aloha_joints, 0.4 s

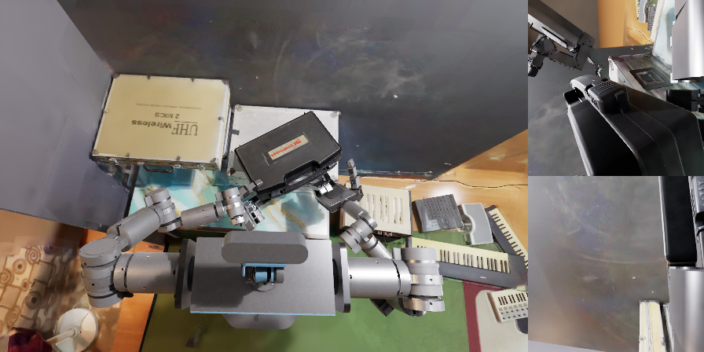R joints 93 -83 47 105 -5 -63 18, 441 -290 355, 78 26 57, -11 -84 53, 162, tips -101 3 163, -216 -172 114, -197 -201 112, -51 -80 43, -35 -101 42. L joints -128 -107 -17 64 -18 -83 -15, 348 6 255, 63 -77 12, -31 -39 -86, 74, tips -105 13 159, -142 125 140, -111 135 146, -47 84 41, -28 104 41. Camera -13 3 1482, 34 0 -94, 2 -100 1
[-2.243, -1.863, -0.291, 1.115, -0.320, -1.456, -0.268, 0.44, -0.105, 0.013, 0.159, -0.142, 0.125, 0.140, -0.111, 0.135, 0.146, -0.047, 0.084, 0.041, -0.028, 0.104, 0.041, 1.625, -1.456, 0.826, 1.833, -0.087, -1.102, 0.318, 1.00, -0.101, 0.003, 0.163, -0.216, -0.172, 0.114, -0.197, -0.201, 0.112, -0.051, -0.080, 0.043, -0.035, -0.101, 0.042]

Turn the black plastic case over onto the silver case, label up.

[-2.232, -1.764, -0.297, 1.212, -0.323, -1.450, -0.183, 0.36, -0.105, 0.013, 0.159, -0.142, 0.125, 0.140, -0.111, 0.135, 0.146, -0.047, 0.084, 0.041, -0.028, 0.104, 0.041, 1.519, -1.447, 0.818, 1.881, -0.152, -1.061, 0.327, 1.00, -0.101, 0.003, 0.163, -0.216, -0.172, 0.114, -0.197, -0.200, 0.113, -0.051, -0.080, 0.043, -0.035, -0.101, 0.041]
